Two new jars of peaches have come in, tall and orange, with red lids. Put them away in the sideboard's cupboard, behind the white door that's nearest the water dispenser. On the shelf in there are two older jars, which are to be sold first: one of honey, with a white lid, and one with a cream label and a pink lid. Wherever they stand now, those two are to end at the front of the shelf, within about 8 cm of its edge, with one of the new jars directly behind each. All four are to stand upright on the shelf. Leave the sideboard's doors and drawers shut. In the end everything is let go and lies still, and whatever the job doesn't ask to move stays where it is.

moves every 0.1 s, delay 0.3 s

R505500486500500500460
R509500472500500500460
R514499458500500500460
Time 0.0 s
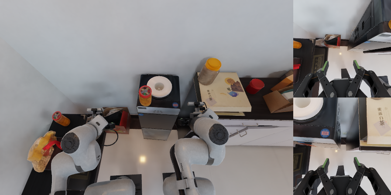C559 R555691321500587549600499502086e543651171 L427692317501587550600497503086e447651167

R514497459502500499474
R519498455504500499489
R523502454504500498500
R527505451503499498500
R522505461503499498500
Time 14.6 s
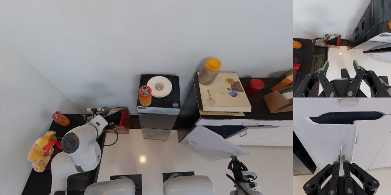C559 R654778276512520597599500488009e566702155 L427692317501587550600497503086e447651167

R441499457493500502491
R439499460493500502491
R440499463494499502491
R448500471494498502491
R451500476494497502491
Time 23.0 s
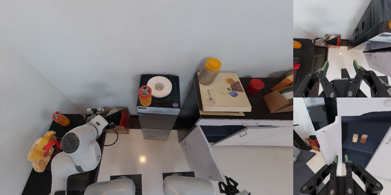C559 R619778249466523591594498535024e553688153 L427692317501587550600497503086e447651167

R454501491496491500500
R455501490496491500500
R455501490496491501500
R456501490496491501500
R459501491496491501500
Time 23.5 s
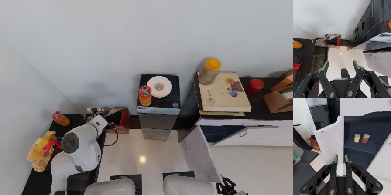C559 R614777248465523591593498536024e550686153 L427692317501587550600497503086e447651167

R462501491496492500500
R465501492496492500500
R466501492496492500500
R467501493496492500500
R467501493496492500500
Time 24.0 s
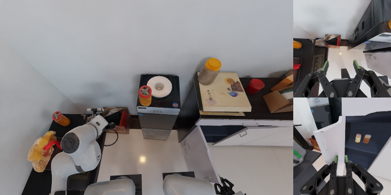C559 R611777247464523591593498537024e548685153 L427692317501587550600497503086e447651167

R471501494496493500500
R476501494497494500500
R481501495497495500500
R486501496498496500500
R491501497498497500500
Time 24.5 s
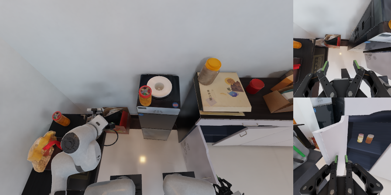C559 R607777246461524589592499540024e547683154 L427692317501587550600497503086e447651167

R495500497
R499500498
R501500498
R502500499
R503500500
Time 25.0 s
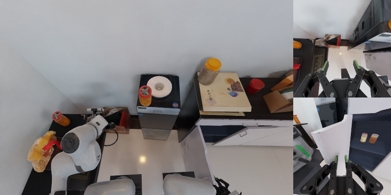C559 R602778245458526587590500544024e547680155 L427692317501587550600497503086e447651167

R503500500
R503500500
R503500500
R503500500
R503500500
R503500501
R516502508501502500540 L490507504501495502500
R529505516501504500540 L480513508503491503500
R542507523501505500540 L471520511503486505500
R538506523502504501540 L473520508502488504500
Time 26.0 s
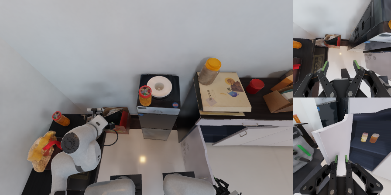C559 R602778245457527586590500544024e547680155 L427692317501587550600497503086e447651167

R544508530504504503538 L471522508502486505500
R551510536505505504526 L469521509502485506500
R557512541507506505513 L466523511503483507500
R550510536507507505500 L474519508502487506500
R546513541509505506500 L472521508501486505500
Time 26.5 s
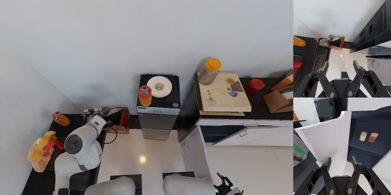C559 R607780248458530586589498545079e552682155 L420697320492584553599499515086e452649170

R542515545512503507500 L470521509502485505500
R542517550513502508500e548568508 L466523510503484506500
R538515543512502508500 L473519508502487505500
R534515547512502509500 L472521508501487505500
R531514550512502510500 L471520509502486505500
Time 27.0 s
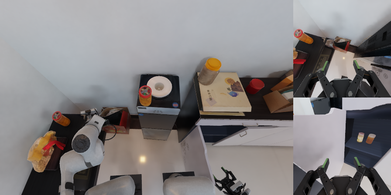C559 R617784258456526586588496547086e564692155 L410704324479581555595503532086e459644177

R530515554512502511500e547550523 L467522511503484506500
R526511545510503510500e542536522 L473519508502487505500
R524512548508504510500 L472521508501487505500
R522513550506505510500 L471521509502486505500
R521513555505507511500 L468522511503485505500
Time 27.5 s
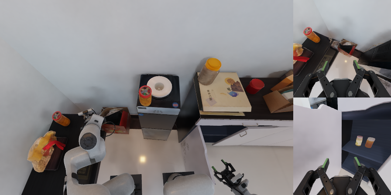C559 R623789271452515586587495549086e576705158 L400710328465577553588507547086e466637189

R520512547504508509500e531520522 L474518509502488504500
R520513550503509509500e532518524 L472520509502488504500
R522515552501510508500 L471519512503487504500
R522517557499510507500 L467519514504485504500
R520515548500508506500 L473514512503488503500
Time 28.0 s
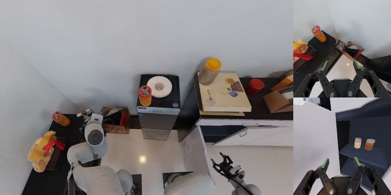C559 R625791285452507587588499548086e587711164 L391717330453573549579510561086e473632208

R520515550500508505500e530513528 L472515513503488503500
R523516552499509504500e531512530 L471515514504487503500
R526520555497510503500 L468517515504486504500
R521519546497508502500 L473513512503489504500
R521519547497507501500 L471513512504488504500
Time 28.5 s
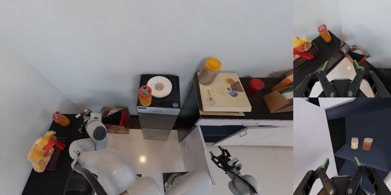C559 R629794299456508590590502544086e595713171 L381724333442569543567511573086e480632229

R524519550497508500500e528511535 L470512511505486505500
R527520555497510499500e530513539 L466513511505484506500
R523519547498508500500 L471507507503487507500
R519520549497507500500 L468506506503486509500
R518521551497507500500 L466506507504485510500
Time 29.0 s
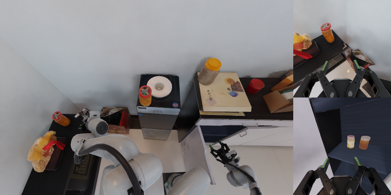C559 R633798312461514591592501539086e603713179 L373732338435566537556509583086e482636250

R518522556497508500500e524518542 L463509508504483511500
R515519548499508501500e520516538 L468506506503486510500
R510521551500507502500 L465508506502486511500
R506523552499507502500 L463509506503484511500
R504524557499507503500 L460512508503482511500
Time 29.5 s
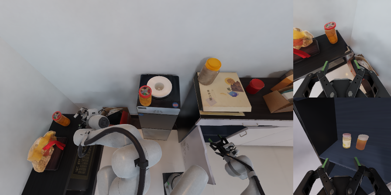C559 R636802325464520591593498537086e611713189 L364739342428563529542506591086e484645266

R504521548500507503500e513522538 L467508506502486510500
R501522550501507504500e513523541 L465509507502486510500
R500523550501507504500 L464510507503485510500
R498525550500506504500 L464511508503484509500
R498524546500506504500 L467510508502486509500
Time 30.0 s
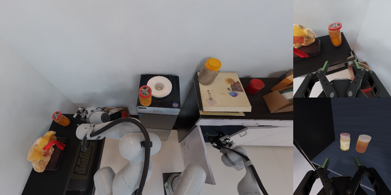C559 R635806339465522591593497536086e617715200 L355744345420558519526505596086e486658279

R501520536500507504500e506518533 L468509508502488509500
R504517525500507504500e505511527 L471508507502489509500
R507515517500507503500 L473506506502490508500
R506515511499506503500 L476505505502491508500
R505515509498505503500e504501517 L479503504502492507500
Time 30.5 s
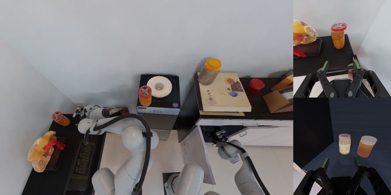C559 R632808351466521592593497536086e620718210 L346750348416553508511503599086e485669288

R504515509498505504500e504499518 L481502503501493507500
R502514508498503503500 L482502503501494506500
R500510507 L483502503501494506500e497524511
R501504505 L483502502502494506500
R502500502 L484500501501495505500
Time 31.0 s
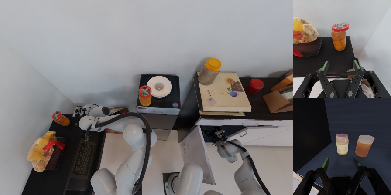C559 R634811353470520593595499531086e621718213 L341753350414550502503502600086e484677293

R502498498e502492503 L486498500500496505500
R501498497e501492501 L488497500499497505500
R499498496 L490497499499498505500
R498498497 L491497499499498505500
R497497498 L491497499499498505500
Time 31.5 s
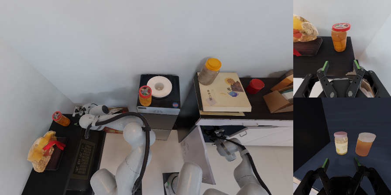C559 R634813355471520593595501530086e621719217 L339755351413549499498500600086e483680295

R497498499 L492497499499499504500
R497498500 L494496500500500503500
R497499500 L496496500
R498500499 L498496500
R498500499 L500496500
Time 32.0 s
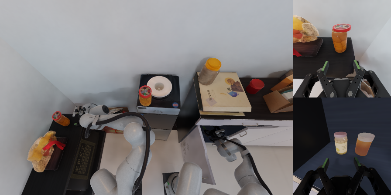C559 R635812355470520593595500530086e622717217 L337755350412547497497500600086e483682296

L501497500
L501498500
L502500500
L503501500
L503501500
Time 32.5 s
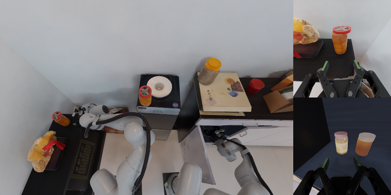C559 R634813355470521593595500531086e622717218 L336754350411545497497500600086e483684297

L502501499
L502501499
L502501498
L502501498
R498501511 L491507497
R494503522 L480512496
R492505534 L469517495
R490509543 L461521495
R491512547 L459520499
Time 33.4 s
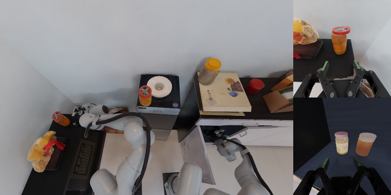C559 R634812355470521593595500531086e622717218 L335754351411545498497500600086e482684297

R495514547 L460517503
R499515544501504500500 L463512506
R501515541501504500500e497523533 L465508507
R502514537501505501500e496521531 L468506507497501502500
R503513534501504501500 L471505507497501502500
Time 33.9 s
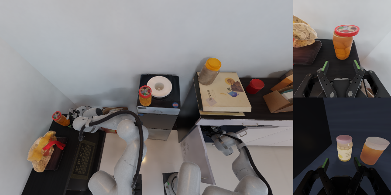C559 R627811366467522592594500534086e623717226 L323759347412547497496498600086e472685302

R504512530501504500500 L474505507497501502500
R506511524501504500500 L481505507497501502500
R506511521501504500500 L483506507497502502500
R506511519501504501500e496515517 L485506507497502502500
R506511520501504501500e496514518 L484506506497502502500
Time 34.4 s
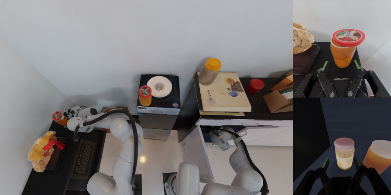C559 R625812375467522592594500534086e623719234 L314759347412547497495498600086e463685305

R505512521501504500500 L483505505498501502500
R503512521 L482505505498501502500
R503511519 L483505506498502502500
R504511517 L486506506497502502500
R504511514e496513513 L489506506497502502500
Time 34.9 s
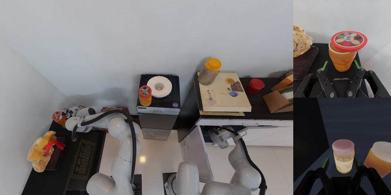C559 R625812379468521592595500533086e623719237 L311759347412548497495498600086e460686306

R504511513501503501500e496513512 L492506505497501502500
R505511512 L493505505497501502500
R505511510 L493505505498501502500
R505511510 L493505505498501502500
R505510509 L493505504
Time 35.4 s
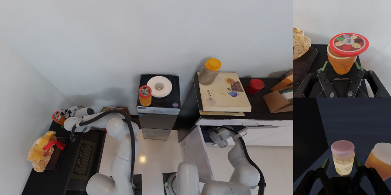C559 R624812381469521593595500532086e623719240 L309759347412547497496498600086e458686307

R504508507 L495504503
R504505504 L497502501
R503501501
R502497500
R501495499 L501498500
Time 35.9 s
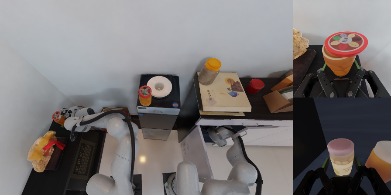C559 R625815383470522593595500531086e622722242 L307761349411546497497501600086e457689307

R500495499 L502498499
R499495499 L502498499
R499496498 L502498499
R499497497 L502499499
R499498497 L502499499
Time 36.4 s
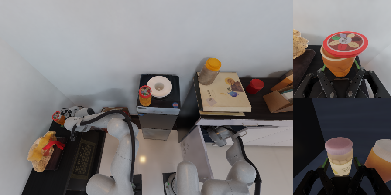C559 R626816384471521593595500530086e621723243 L307761349411545497497500600086e457690308

R499498497 L502499499
R499498497 L502499499
R498498497 L502499499
R498498498 L502499499
R497498498 L502499499
R497499498 L502499499
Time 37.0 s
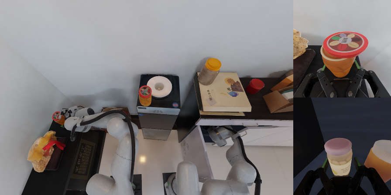C559 R626815384471520594596500530086e621723242 L306761349411545497497500600086e457690308

R498499498 L502499499
L502499498
L501499498
L501500498
L501500498
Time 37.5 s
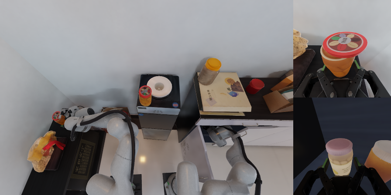C559 R626815384471520594595500530086e622723242 L307761349411546497497500600086e457690308

L501501498
L501501498
R499502500
R499502500
R499502500
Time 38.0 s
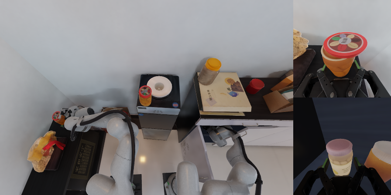C559 R626814383471520593595500530086e622722242 L307760349411546497496500600086e457689308

R500502500
R500502500
R500502500499500500460 L499500500500500500460
R500502500499500500460 L499500500500500500460
R500501500499500500460 L499500500500500500460
R499501501500499500460 L499500500500500500460
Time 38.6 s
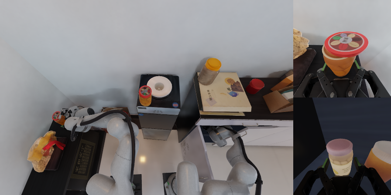C559 R626815383471520593595500530086e622722242 L307761349411546497496500600085e457689307

R499501501500499500460 L499500500500500500460
R500501501500499500460 L499500501500500500460
hold
hold
hold
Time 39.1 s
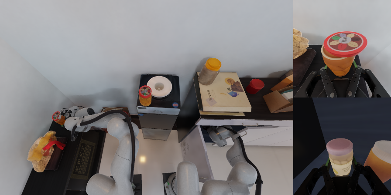C559 R626815383471521593595500530072e622722242 L307761349411546497496500600075e457689307

hold
R501495497 L501487501
R502490494 L503475501
R506488484 L514467501
R509487474 L525462500
R511487467 L539466499
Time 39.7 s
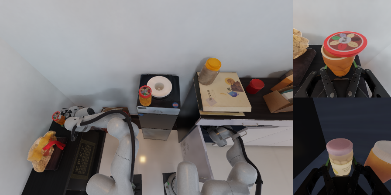C559 R626815383470521593595500531072e622722241 L307760349411546497496500600075e458688307

R512486463 L548471498
R511485464 L550475497
R509484466503501501490 L549475496498502500490
R507483469503501501490 L546474495498504500490
R506482471503501501490 L545472494498505500490
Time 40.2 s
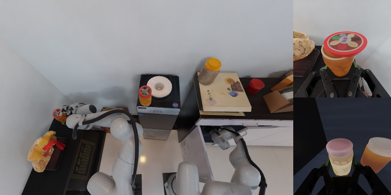C559 R629815375469523592595500532072e623718238 L317750350412547497496499600075e466681303

R504482478503501501490 L533477493498504500490
R506481475503501501490 L533476492498507499490
R507479470504501502490 L534475492497510499490
R510478465504501502490e498489461 L538472493497513499490e526470466
R508478470504501502490e497492464 L532476494499511499490
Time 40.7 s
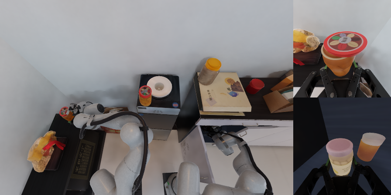C559 R632815365470524592595500531072e624714230 L334743350412547500501500600075e481675294

R510476467505501502490 L535476493498513498490
R511475465505501502490 L536475494498516498490
R511474463505501502490 L538472494498518497490
R512472461505501502490 L541471493498519497490
R513471459505501502490e491484458 L544471492497520496490
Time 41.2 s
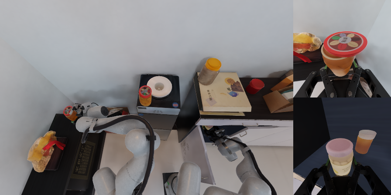C559 R636815353470525592595500531072e623712221 L346736348413549510513504599075e489666284

R512470461505501502490e490486458 L543473493497520495490
R512468461505501502490 L544474494498520495490
R512466462506501502490 L544474495498521495490
R511465464506501502490 L542474496498520496490
R507450463507502502490e483474456 L548470496498523496490
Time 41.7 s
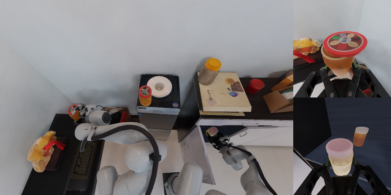C559 R641815337470526592595500531072e621708212 L360726344419552526535508594075e493653266

R503436461507502502490e477465449 L554465496498526496490
R496422472508503502490 L553465497498525496490
R495428485508502502490 L538475500500518497490
R490425496508502502490 L533478500499515498490
R488425503507502502490 L530474501499514500490
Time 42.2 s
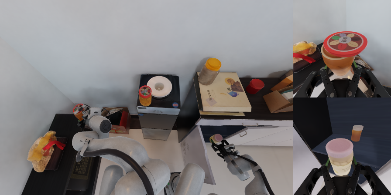C559 R645812320471528592596500530072e618702201 L377717340431558543558509581075e490639241

R489432507506502502490 L523472502500511501490
R499430504506503501490e479470475 L527467501500513501490
R509428500506504501490e477469475 L530464500500514501490
R517424496506505501490 L534460498500516501490
R516431496507505501490 L528461497502513502490
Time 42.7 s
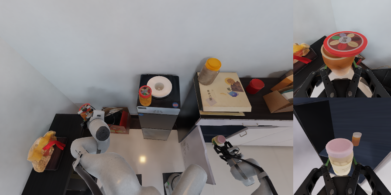C559 R642797315472526592596501529072e612692192 L390713338444564553573508568075e480633218

R519433494506504501490 L530458495503513503490
R521433494507503501490 L530456492503513503490
R525430494507503501490 L533453490502514503490
R522436496508503501490 L528455491503511502490
R526434496508503501490e482481487 L530454490504512501490
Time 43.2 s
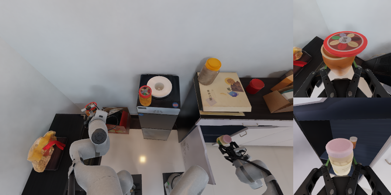C559 R647784312475527593597501526072e607683188 L401709338458569559585507553075e470632202

R529433495508503501490 L532453490504513501490
R533430494508503501490 L535452490503515500490
R531436495508502500490 L530456491504512500490
R532434494508502500490 L531454492504512499490
R531432494508502500490 L531452492504513499490
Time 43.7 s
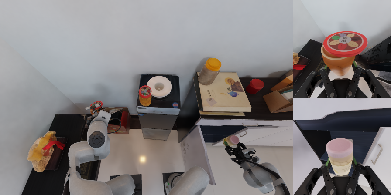C559 R654772308477528593597502524072e603675187 L412703336469571563592508537075e462637187

R533427494508503500490 L534449493503515498490
R529432495509503500490e484491488 L529451494504512498490
R528429495509503500490e483490487 L530450494504513498490
R527426494509503500490 L531450493504513498490
R528422493509503500490 L534449492503515497490
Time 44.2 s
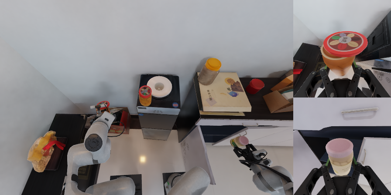C559 R662760304478528594598502522072e600669186 L424697333482574565598506521075e452643176

R524432495508502499490 L525454493504511497490
R520440496508502499490 L519458494505508498490
R519437496508502499490 L521458494504509498490
R520429496509502499490 L527455492504512497490e475514488
R523419495509503499490e481490489 L533450491503515496490e469513490
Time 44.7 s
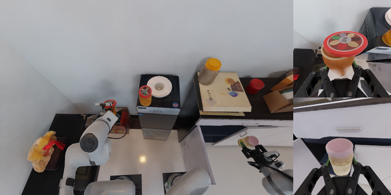C559 R668747300481528594598502519072e596664185 L435690331494576565600504504075e443646171

R522427496509503499490e484494489 L526453492504511496490
R519434496509503499490 L520458493504509497490
R517433495509502499490 L509464495505504498490
R517427494509502499490 L504468496505502498490
R519417493509503499490 L501470496505501498490
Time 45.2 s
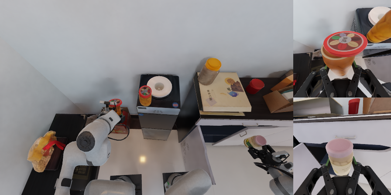C559 R671736299482528594598502518072e592660185 L444684329505578563600501491075e436647171

R518425494509503499490 L500470496505501498490
R517432496509503499490 L500470496506501499490
R516430496509503499490 L500470497506500499490
R517422496510503499490 L500474496505500499490
R516426497511503499490e486497491 L500482496503500499490
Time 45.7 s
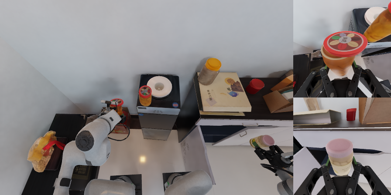C559 R674725296484529594599502516072e587656185 L446683329507578562599501488075e434648170

R518419495511504499490e484496491 L501492497
R516429496511503499490
R515434496511503498490 L501503501
R515428496511503498490 L501505502
R517418496511504498490 L501505502
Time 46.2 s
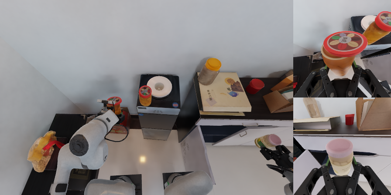C559 R675716295485530594599503515072e584652185 L446675328508574566599500488075e433650168

R516422496511503499490 L501504502
R515430497511503499490 L501504503
R514429497511503499490 L501503503
R514429498511503498490 L501502503
R513428506512503498490 L500501503
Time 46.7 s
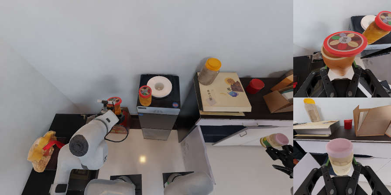C559 R677707294487530595599502513072e581650185 L446675327509575566599500488075e433651168

R512429511512503498490e496500496 L500500503
R511433515512503499490 L500500503
R512437515512503499490 L500499503
R514441513512504499490 L500498502
R515444512512504498490 L500498501
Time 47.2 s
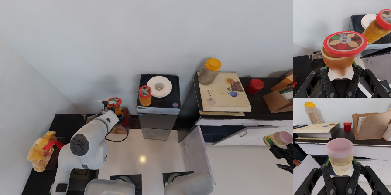C559 R677700295487531594599502513072e579648186 L446676327508575565599500487075e433650168

R515445512512504499490 L499498501
R515444513512504499490
R514444513512504499490
R515444512512504499490
R515446509512504499490
